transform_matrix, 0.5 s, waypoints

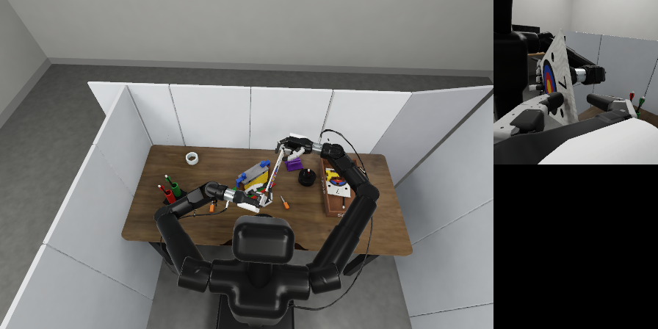R 476 -97 371, -64 76 -7, 76 65 9, 30, tips -6 116 183, -5 165 178, -14 122 115, -33 124 111, -52 127 109. L 346 -48 324, 62 -76 19, -74 -65 -17, 4, tips 9 132 174, 7 155 172, 17 124 115, 36 124 110, 55 128 108. Camera -186 30 1253, 57 1 -82, 1 -100 -1
right matrix: -0.114 0.757 -0.644 0.476 -0.005 0.647 0.762 -0.097 0.993 0.090 -0.070 0.371; gripper: 0.030; thumb: -0.006 0.116 0.183; index: -0.005 0.165 0.178; middle: -0.014 0.122 0.115; ring: -0.033 0.124 0.111; little: -0.052 0.127 0.109
left matrix: -0.255 -0.740 0.623 0.346 0.038 -0.651 -0.758 -0.048 0.966 -0.169 0.194 0.324; gripper: 0.004; thumb: 0.009 0.132 0.174; index: 0.007 0.155 0.172; middle: 0.017 0.124 0.115; ring: 0.036 0.124 0.110; little: 0.055 0.128 0.108

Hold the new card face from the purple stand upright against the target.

right matrix: -0.101 0.757 -0.646 0.469 -0.012 0.648 0.761 -0.096 0.995 0.085 -0.056 0.371; gripper: 0.000; thumb: -0.005 0.132 0.176; index: -0.004 0.153 0.173
left matrix: -0.254 -0.740 0.623 0.346 0.036 -0.651 -0.758 -0.048 0.967 -0.170 0.192 0.324; gripper: 0.000; index: 0.007 0.155 0.171
